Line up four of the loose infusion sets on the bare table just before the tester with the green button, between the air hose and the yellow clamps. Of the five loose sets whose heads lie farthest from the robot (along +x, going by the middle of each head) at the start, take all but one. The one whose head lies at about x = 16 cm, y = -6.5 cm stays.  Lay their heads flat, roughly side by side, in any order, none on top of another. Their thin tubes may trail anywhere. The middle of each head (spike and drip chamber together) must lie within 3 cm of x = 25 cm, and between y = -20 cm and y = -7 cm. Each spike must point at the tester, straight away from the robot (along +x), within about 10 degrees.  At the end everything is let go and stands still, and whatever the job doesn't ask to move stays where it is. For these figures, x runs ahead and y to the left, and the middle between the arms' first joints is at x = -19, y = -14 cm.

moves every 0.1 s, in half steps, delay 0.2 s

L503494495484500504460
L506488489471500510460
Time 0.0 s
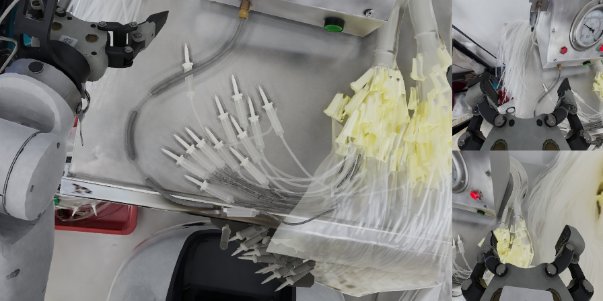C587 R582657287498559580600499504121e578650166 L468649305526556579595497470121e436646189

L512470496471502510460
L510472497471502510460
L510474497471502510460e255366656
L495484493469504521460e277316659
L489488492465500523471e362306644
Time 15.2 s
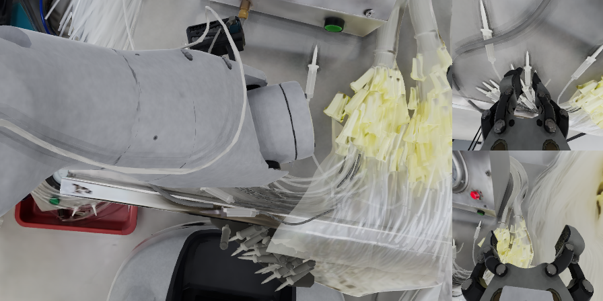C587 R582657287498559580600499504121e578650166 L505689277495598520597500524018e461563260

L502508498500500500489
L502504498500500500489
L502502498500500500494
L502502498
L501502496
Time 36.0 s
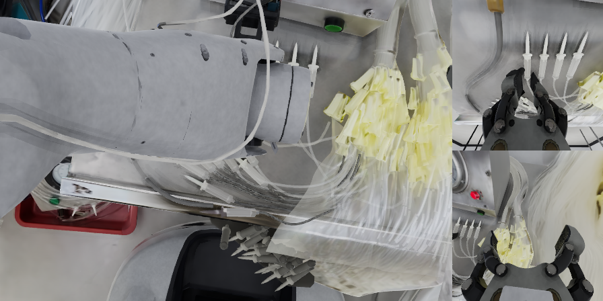C587 R582657287498559580600499504121e578650166 L509690284502598521599501487011e461564261

L500504500
L500506500
L500504500500502500514
L500502500500502500508
hold
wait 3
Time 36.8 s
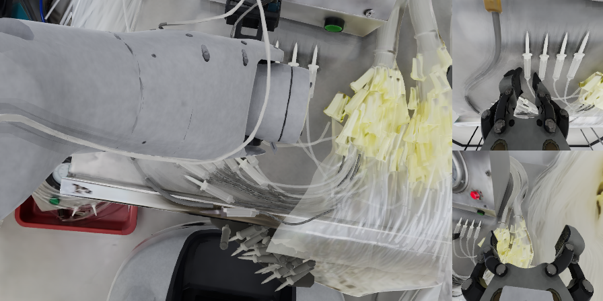C587 R582657287498559580600499504121e578650166 L509690284502598521599501486019e460562260

L496464499
L492430499
L475418508502498498540
L456424507502498498540
L442442505500500500540
L438454507502500500540
L442466505502498500540e442472489
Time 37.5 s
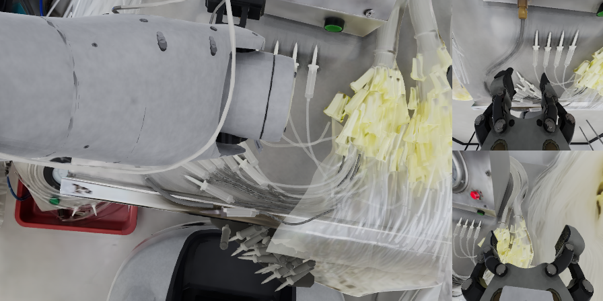C587 R582657287498559580600499504121e578650166 L501674284503598520599500486062e451551258

L446474504500498500540e442480489
L448480502500498500527
L454482503500500500513
L462486502
L476490504
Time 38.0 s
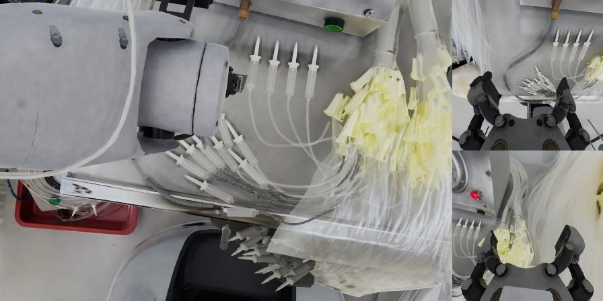C587 R582657287498559580600499504121e578650166 L488668284503598520599500486119e440544255

L482492503
L482494501
L480496501e477500495
L482496501e477502495
L486496500
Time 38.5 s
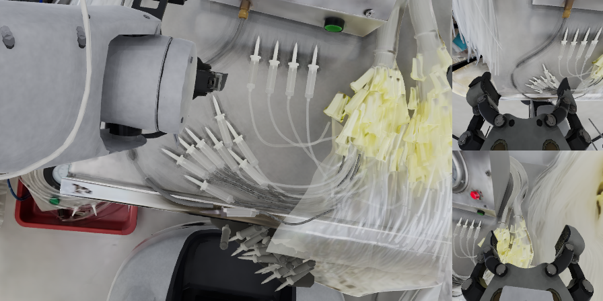C587 R582657287498559580600499504121e578650166 L482666285503598521599500486119e435542253

L486496500
L486496502
L488496502
L494496501
hold
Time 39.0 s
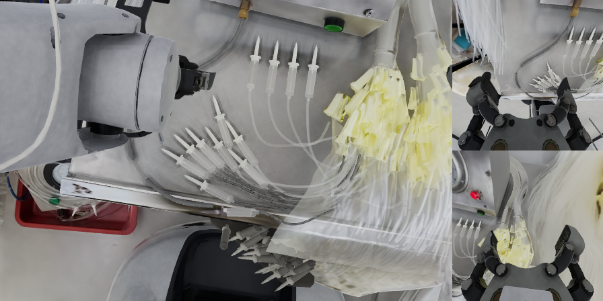C587 R582657287498559580600499504121e578650166 L479666285503598521599500486119e432542253

hold
hold
hold
hold
hold
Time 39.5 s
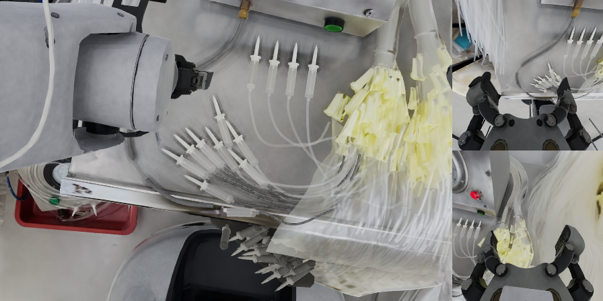C587 R582657287498559580600499504121e578650166 L479666285503598521599500486119e432542252

hold
hold
hold
hold
hold
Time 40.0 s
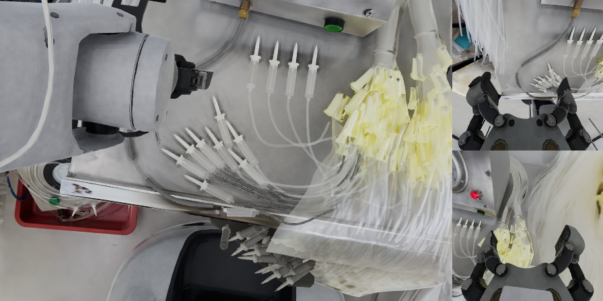C587 R582657287498559580600499504121e578650166 L479666285503598521599500486119e431542252

hold
hold
hold
hold
hold
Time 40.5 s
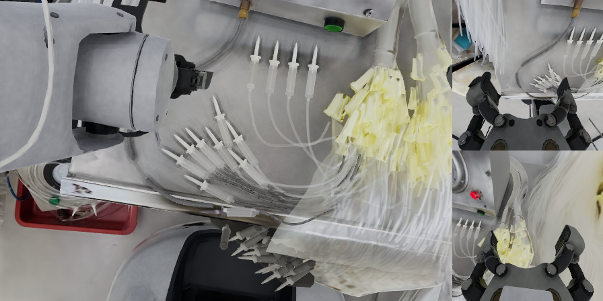C587 R582657287498559580600499504121e578650166 L479666285503598521599500486119e431542252

done
